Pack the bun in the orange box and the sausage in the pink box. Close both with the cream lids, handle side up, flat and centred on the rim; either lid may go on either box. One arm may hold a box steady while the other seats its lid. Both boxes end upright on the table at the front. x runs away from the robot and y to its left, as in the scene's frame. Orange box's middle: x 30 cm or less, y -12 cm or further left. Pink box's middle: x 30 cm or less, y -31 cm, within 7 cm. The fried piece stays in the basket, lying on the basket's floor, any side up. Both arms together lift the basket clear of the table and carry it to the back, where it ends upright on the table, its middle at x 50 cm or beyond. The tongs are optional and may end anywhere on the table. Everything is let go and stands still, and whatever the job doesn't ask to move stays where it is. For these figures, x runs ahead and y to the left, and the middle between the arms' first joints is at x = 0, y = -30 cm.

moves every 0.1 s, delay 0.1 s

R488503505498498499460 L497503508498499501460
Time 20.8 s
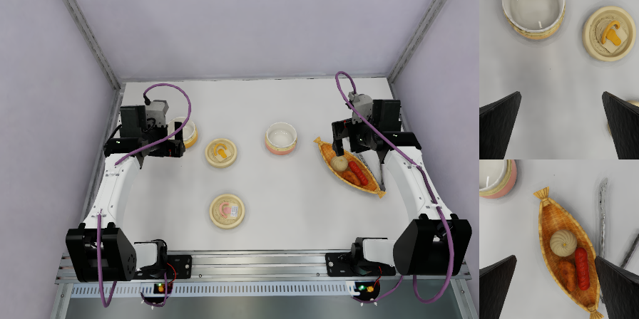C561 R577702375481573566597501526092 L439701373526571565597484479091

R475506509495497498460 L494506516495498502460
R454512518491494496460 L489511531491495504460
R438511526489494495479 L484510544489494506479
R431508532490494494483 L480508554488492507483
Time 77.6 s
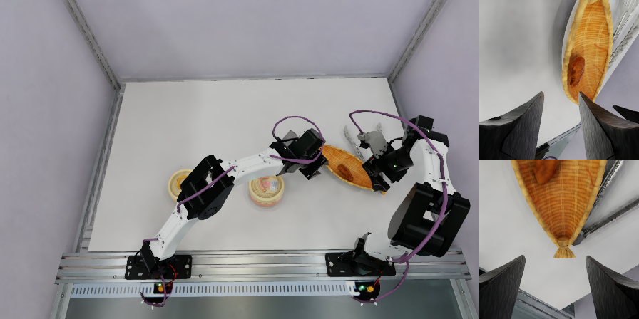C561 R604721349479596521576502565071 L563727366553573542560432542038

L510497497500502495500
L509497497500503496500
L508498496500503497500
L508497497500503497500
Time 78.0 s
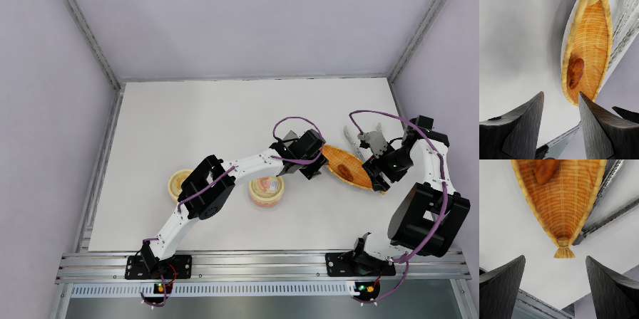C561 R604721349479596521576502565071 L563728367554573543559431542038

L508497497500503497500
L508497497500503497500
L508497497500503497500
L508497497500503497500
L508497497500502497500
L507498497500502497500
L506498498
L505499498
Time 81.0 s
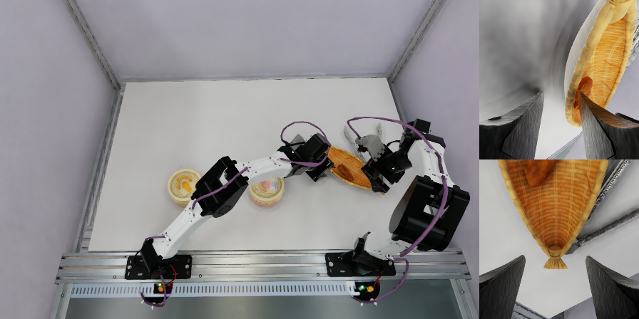C561 R606728351479596520571500570071 L571738369556572541559431542038

R499528500 L507497504
R499523499 L505497503
R499518499 L504497503
R499514499499500501460 L502497502500500500462
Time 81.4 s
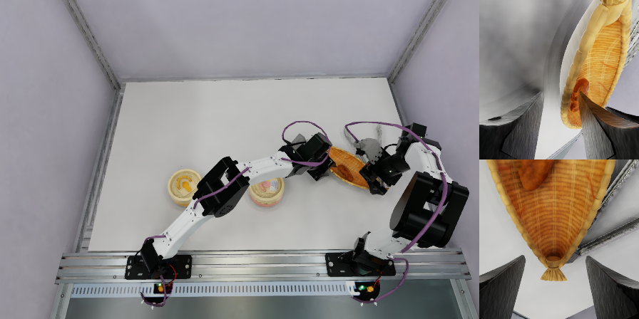C561 R606732351479596521571500571071 L572738370557572541559430541038

R498513498499500501460 L502497502501500500462
R498513496498500502460 L502497502501500500475
R497513495498500502460 L502496502500499499494
R497513495498500502460 L502496502500499499494
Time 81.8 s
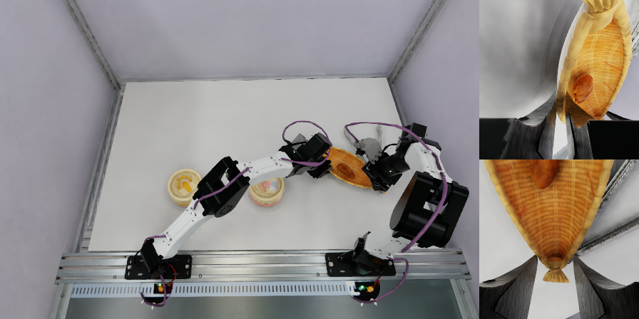C561 R606732352480596522571499571041 L572738370556572541559430540007

R497513496498500502461 L502496502500499499494
R497499496498500502490 L501477501
R497486496498500502490 L500457501
R497469496 L500440501
R497453497 L501424502
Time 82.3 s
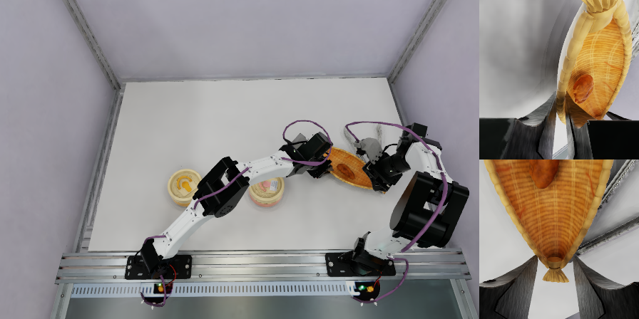C561 R607729352480596521571500570025 L572736369554574539562433541008

R491449500498499501477 L498417507501498496494
R484452500497499502500 L492418511501498495494
R473475505495499503500 L479445517500498496494
R467496509494501503500 L470468521
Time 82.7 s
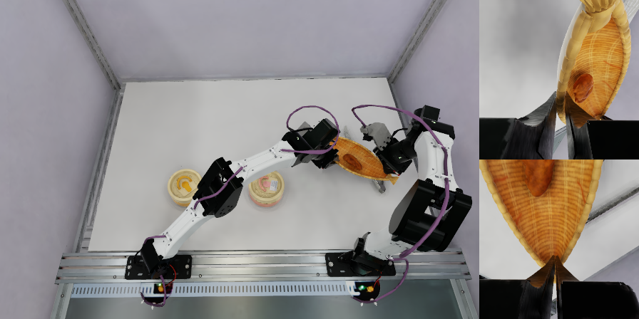C561 R606714356481595525570495571000 L573721370556573540561431540007

R470517508493502503500 L468494523
R479528508494504502500 L472506523502499497494
R491526506495505501500 L487494516505501494494
R498522503496505500500 L500477510506502492494
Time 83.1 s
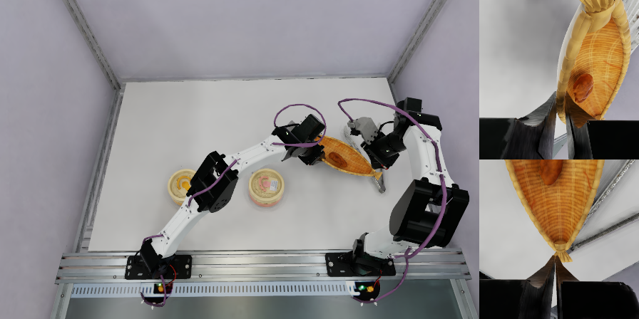C561 R597714358478595522568500573000 L562730376550578537563438547007

R500515502497503500500 L509459506507503490494
R501513501498502499500 L510455506508502490494
R500513500497502499500 L507457505507502491494
R500513499497502499500 L506458505506501492494
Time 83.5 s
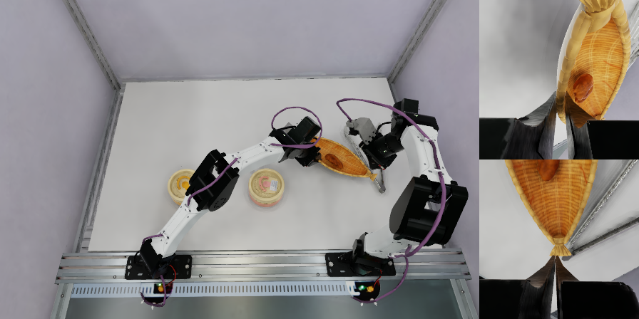C561 R597715359478595522570500572000 L562732377551577538562437546007

R500513498496502499500 L505459504506501493494
R500513498496502499500 L505460504506501493494
R500513498496501499500 L505460504506501493494
R500513498496501499500 L505460504506501493494
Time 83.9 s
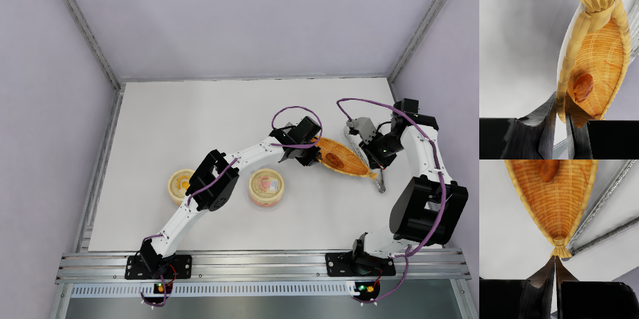C561 R597715360478595522570500571000 L562732377552577538562436545007

R500513498496501499500 L505460504506501493494
R500513498497501499500 L505460503506501493494
R500513498496501499500 L504461504505501493494
R500513498496501499500 L504467503505501494494
R500513498496501499500 L503477502503501496494
R500513498496501499500 L502486502502501497494
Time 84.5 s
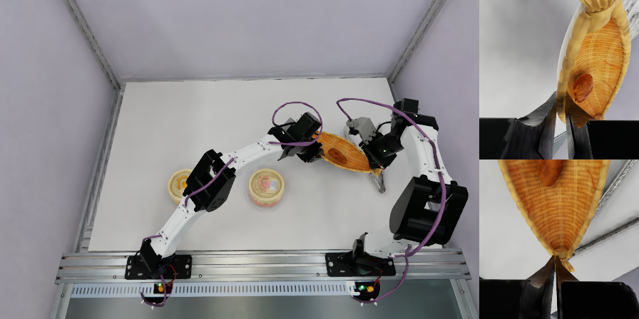C561 R597715360478595522570500571000 L563725378555573540560432543007

R500513498496501499500 L501488501
R501512498497501499500 L501488501
R501508498 L501488501
R502504499 L502488502
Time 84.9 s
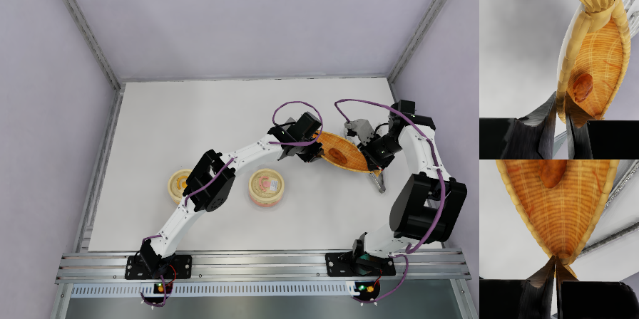C561 R596718359478595520570502571000 L563725378555573540560432542007

R503502500 L502487502501500497494
R503502500 L502488502501500497494
R503502500 L502488502501500497494
R503502500 L502488502501500497494
R503501500 L502488502501500497494
R503501500 L502488502501500497494
R503501500 L502488502501500497494
R503501500 L502488502501500497494
R503501500 L502488501501500497494
R503501500 L502488502
R502501500 L502489501
R502501503500499499540 L502495501
R501500505500497499540 L502501501
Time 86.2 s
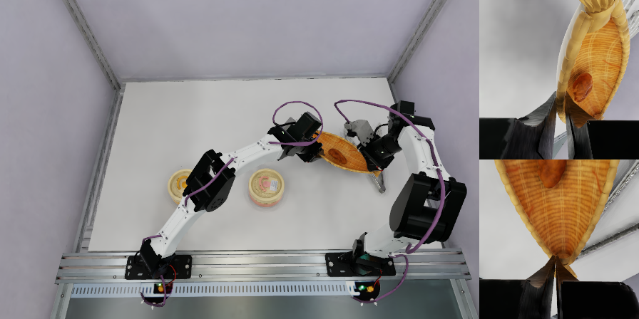C561 R596718359478595520571502571003 L563725378555573540560432542007

R500500508500495500540 L502508501
R499498511500493500539 L501515500
R498499513501492500535 L501519500
R497498514503491500522 L500522501
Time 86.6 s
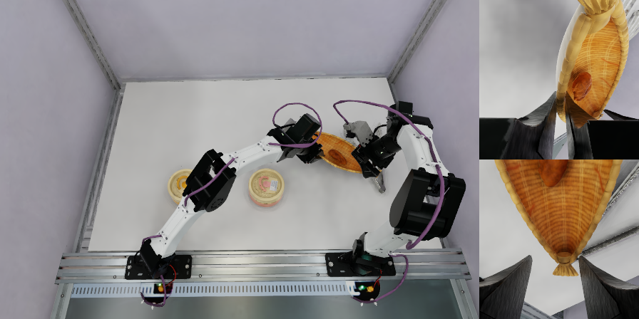C561 R597720359478596516570504572065 L564727378557572541559430541008

R497506511503493500500 L498525501
R498514509504495500500 L497526501
R498522507503496501500 L497527501
R497529504501496501500 L497529500498498502494
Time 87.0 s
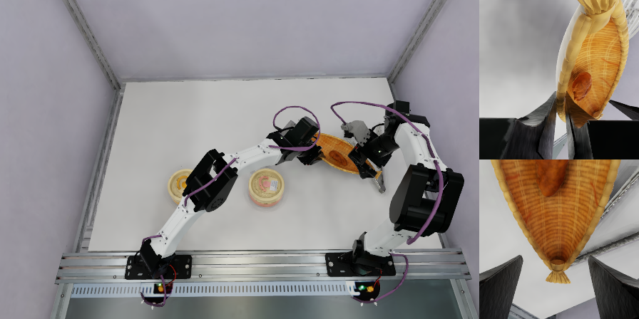C561 R597723361478596517567502574077 L565729378559569541557428539007

R498529505502497501500 L496532499498498503494
R498528507503497501500 L495535499497498504494
R498523507503497501500 L494534499497498504494
R498520507503497501500 L494531500497498504494
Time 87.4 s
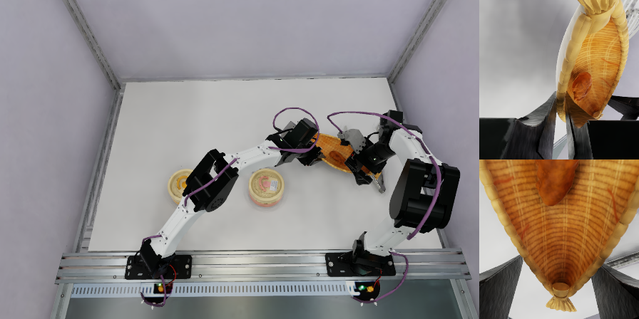C561 R597733361478596516566503575077 L565730378560568542556427538007

R498512507503497501500 L495530500497498504494
R497506505503497501500 L495530499496498505494
R497500505502497501500 L494530499496498505494
R496499503502497501500 L494530499496498505494
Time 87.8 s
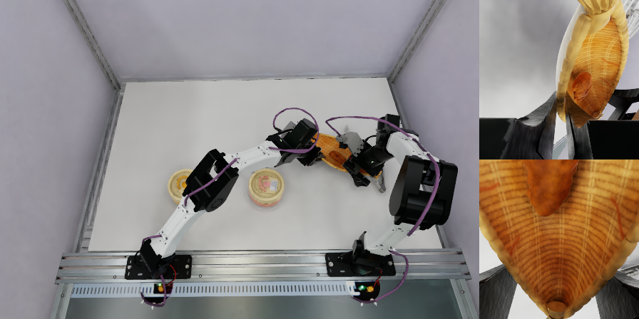C561 R597737362478596517566502575077 L565730378560568542556426538007

R496499502501497502500 L494530499496498505494
R496499502501497502500 L494530499496498505494
R496499502501497502500 L494530499496498505494
R496499502501497502500 L494530499496498505494
R496499502501497502500 L495529499497498505494
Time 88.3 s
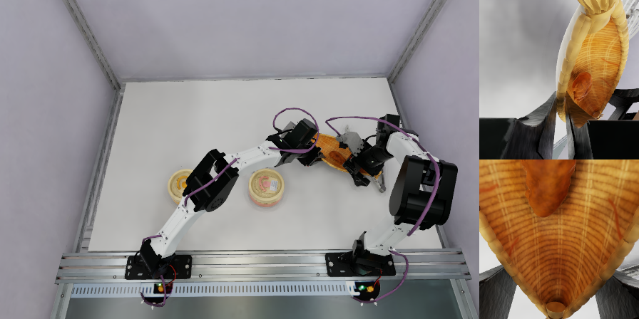C561 R597737362479596517566501575077 L565731378560568542556427539007

R496499501501497502500 L495525499497499504494
R496499502501497502500 L496518499498499503494
R496499501 L496513500
R496499501 L497512499
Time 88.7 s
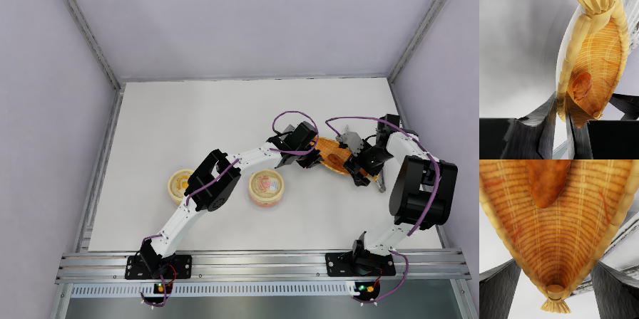C561 R597737362479596517566501575077 L565735378559570541557428540007

R496499501 L497512499
R496499501 L497512500
R496499501 L497512500
R496499501 L497511500
R496499501 L497511500
R497499501 L497511500
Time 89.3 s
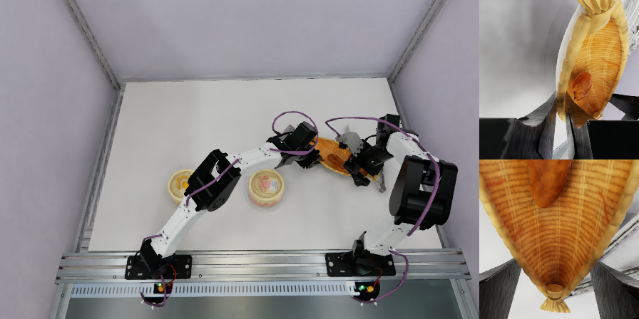C561 R597737362478596518565501576077 L564735378559570541557429540007

R498499500 L497511500
L497510500
L497510500
L498507500
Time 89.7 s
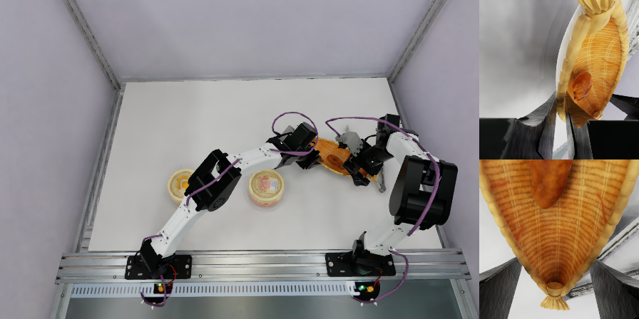C561 R597737362477596518564501577077 L564736377558571540558429541007

L499503500
hold
hold
L499501501
L499501501
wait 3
R500500500499500500460
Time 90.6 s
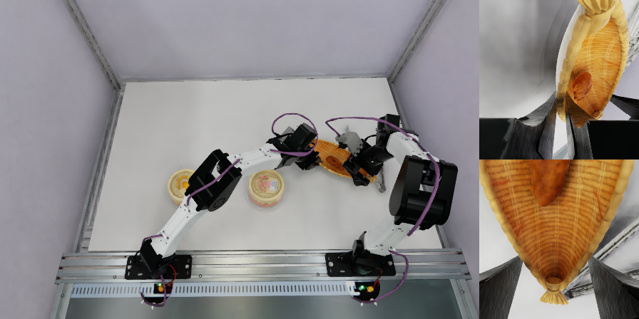C561 R596737362476596518564502577077 L564737377558571540558430541007

R500500500500500500460
R500500501500500500460
R500499501500501499460
R500499501500501499460
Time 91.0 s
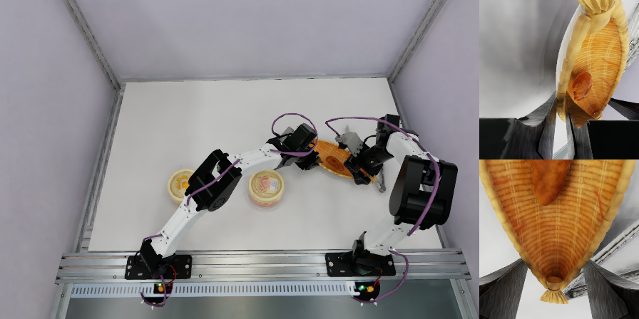C561 R596737362476596517564502577063 L564737377558571540558430541007

R500499501500501499460
R500498501 L500491501
R500496501 L500482501
R500489501 L500474501
R500481501 L500465501
R499472503 L499456502
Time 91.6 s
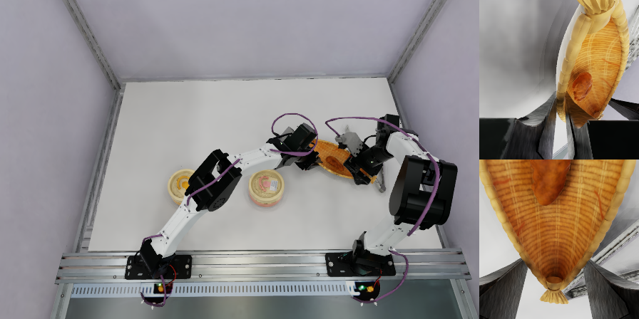C561 R596736362476596517564503577063 L563737377557572539559431542007

R498466504 L498450504
R495463506 L495447506
R491461506 L492446506
R487464506 L489450506
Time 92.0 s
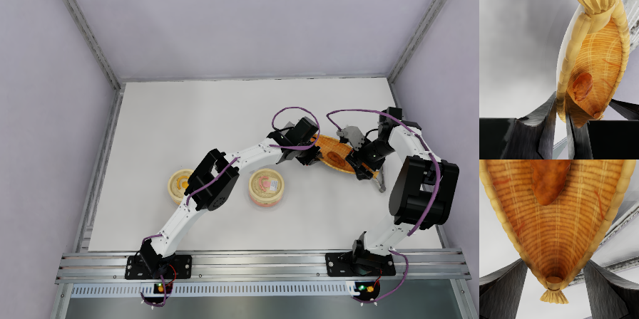C561 R596729364477596516563502577063 L563730379556573540559431543007

R485468506 L487454506
R488477503 L490461503
R492483501 L494467500502502499494
R495488499 L497471498502502499494
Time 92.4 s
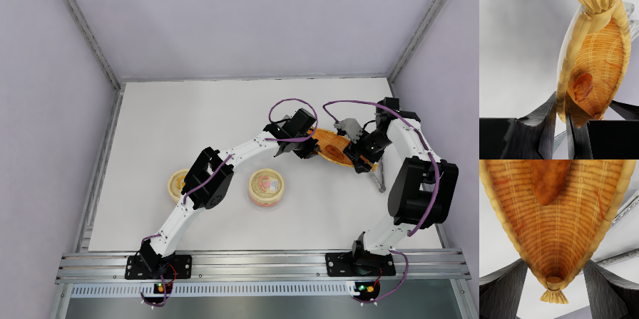C561 R594724366478596516563501577063 L561725381556573540558432544007

R496489499 L498472498503502499494
R496489500 L498472499503502499494
R496489500 L498472499503502499494
R496489501 L498472499503502499494
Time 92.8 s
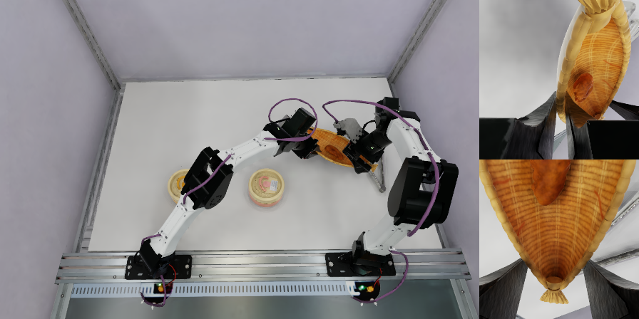C561 R593724366478596515564502577063 L560725381556573539559432544007

R497489501 L499472500503501498494
R497489502 L499472500504501498494
R497489502 L499472500504501498494
R497489502503501501490 L499472500504501499494
R497489502503501501490 L499472500504501499494
R497490502503501501490 L498472500504501498494
R497490502503501501490 L498472501504501498494
R497490502503501501490 L498473501504501499494
R497490501 L499472500504501499494
R497490501 L499472500504501499494
R497490501 L498473501504501498494
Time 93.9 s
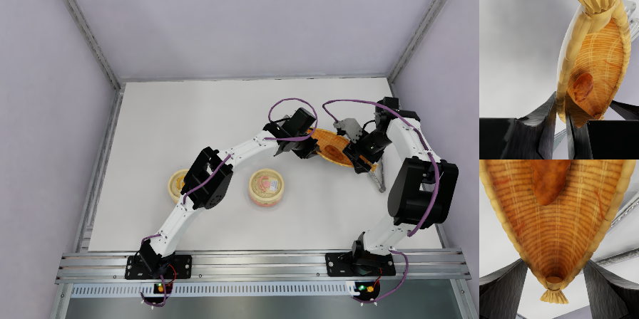C561 R593724366478596515564502577063 L560725381556573538559432544007

R497491501 L498473501504501499494
R497491501 L498474501503501499494
R497492501 L498474500503501499494
R497492501 L498474500503501499494
R497492502 L499474500503501499494
R497492502 L499474500503501499494
R497492502 L498474500503501499494
R497492502 L498475500503501499494
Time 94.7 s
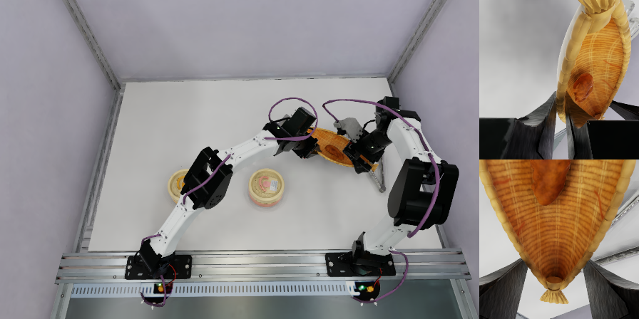C561 R593723366478596516564502577063 L560724381556573538559432544007

R497493502 L499475500503501499494
R497493502 L499475500504501499494
R497493502 L499475500503501499494
R497493502 L498476500503501499494
R497493502 L498475501503501499494
R497494502 L498476500503501499494
R497495502 L498476500503501499494
R497497502 L498478500503501499494
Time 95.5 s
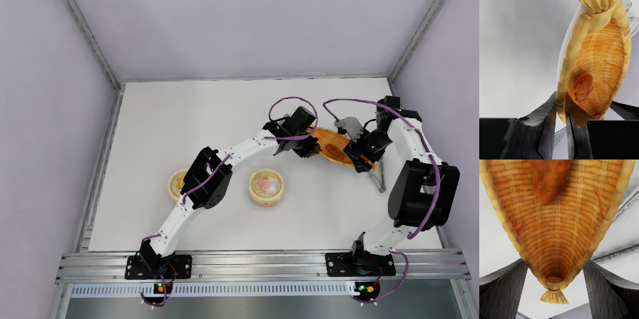C561 R593722366478596517565501576062 L561723381557573538558431543007

R497499502 L498479500503501499494
R497499502 L498480499503501500494
R497499502 L498480499503501500494
R497499502 L498480500503500500494
R497499502 L497480500503500500494
R497499502 L497480500503500500494
R500500500500500500490 L500500500500500500494
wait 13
R500500500
hold
hold
hold
hold
hold
hold
R488499510 L488497510502500500494
R475499520500500502490 L475494521503501500494
R460498534 L461493533503501500494
R450500543500501503490 L451492541503502501494
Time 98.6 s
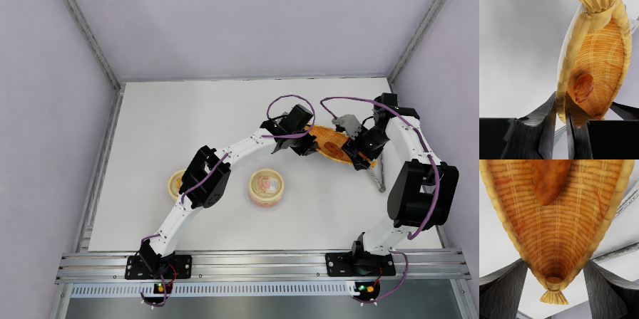C561 R590720369480596518565500576062 L558722384558572539557430543007

R447503545 L448494544503503501494
R447504544499502502490 L449495543502503501494
R448505541498503501490 L450495541502504501494
R449504541498503500490 L451493541502504501494
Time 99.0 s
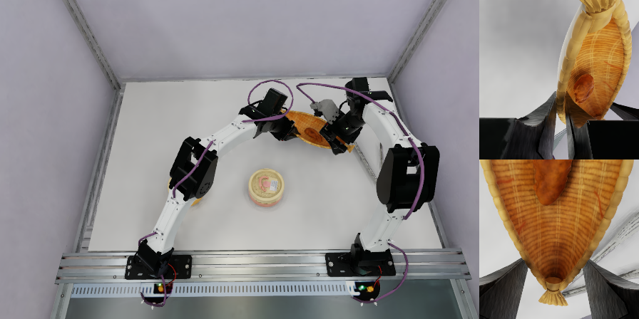C561 R572719385477595519564500577062 L540722400558571539557430543007

R451504542498504500490 L453494542502504501494
R454505541497504499490 L456497542502505500494
R456510539496505498490 L458505541501505500494
R456513537495505498490 L459510539500505500494
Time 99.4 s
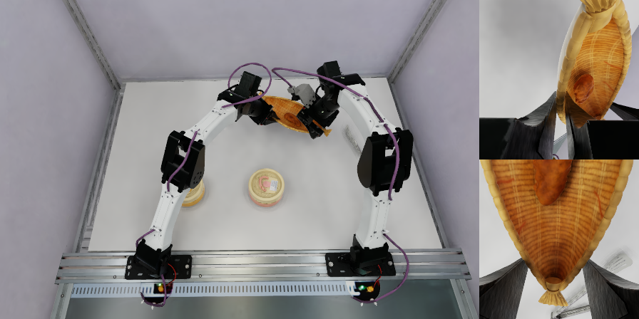C561 R558717398476595521564499577062 L525719413557571541557430542007

R466523526495505498490 L469520529499506500494
R477532517495505498490 L479527518499505500494
R491541503495504498490 L492535506499505500494
R500545501496503497490 L499536502501503500494
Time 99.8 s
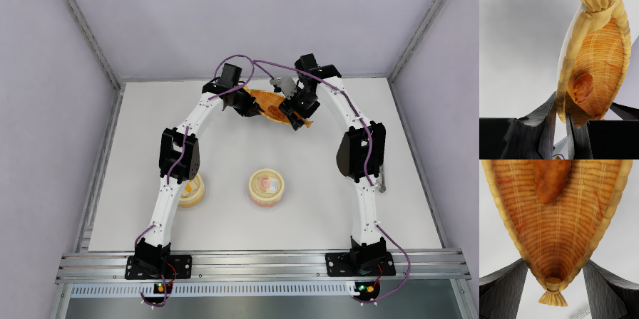C561 R546722407476595519565501576062 L513725423559572538558430543007

R502545502498502497490 L501533503502503500494
R503543504500502497490 L502530505503502500494
R503537507502502498490 L502523507505502500494
R503535508502501498490 L502521507505501499494
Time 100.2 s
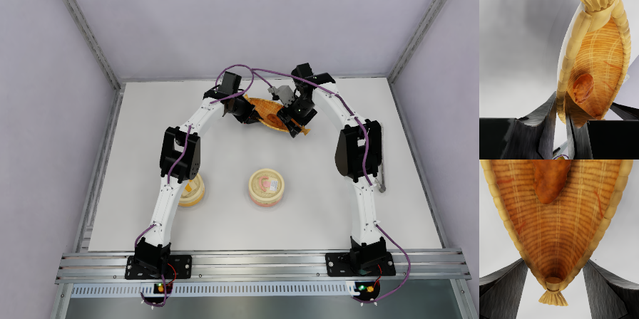C561 R545730405477596516566504575062 L513733422558573536559432544007

R504527507502501497524 L502513507505501499536
R504520508502501497524 L502506508505501499536
R504516508502501497523 L502503507504502499531
R507517508502501496500 L502505502
